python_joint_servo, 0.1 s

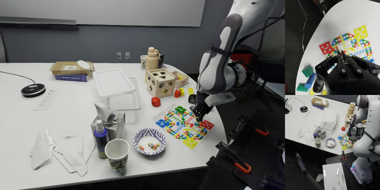R joints -18 40 0 -143 -3 177 7, 373 -119 53, -9 3 -100, 40 91 -1, 11. Camera 167 515 590, 58 -59 -56, -70 -72 4
arm.servo_j([-0.316, 0.695, -0.004, -2.491, -0.047, 3.096, 0.125])
arm.gripper.move(0.011)

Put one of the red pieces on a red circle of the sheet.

arm.servo_j([-0.424, 0.756, -0.011, -2.478, -0.093, 3.142, 0.032])
arm.gripper.move(0.000)
